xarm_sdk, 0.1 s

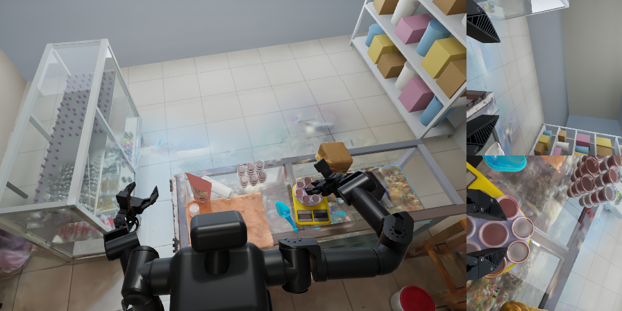R 433 -443 77, 41 29 -86, 58 -81 0, 43. L 480 337 138, 93 -26 -27, -27 -96 0, 103. Camera -176 -46 1328, 55 -2 -84, -6 -100 -1
right.set_servo_cartesian([433.2, -442.6, 76.9, -180.0, -30.1, 35.5])
right.set_gripper_position(357)
left.set_servo_cartesian([480.4, 336.9, 138.5, -179.5, -74.1, -16.0])
left.set_gripper_position(850)

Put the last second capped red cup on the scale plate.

right.set_servo_cartesian([433.1, -442.7, 72.1, -180.0, -30.1, 35.5])
right.set_gripper_position(328)
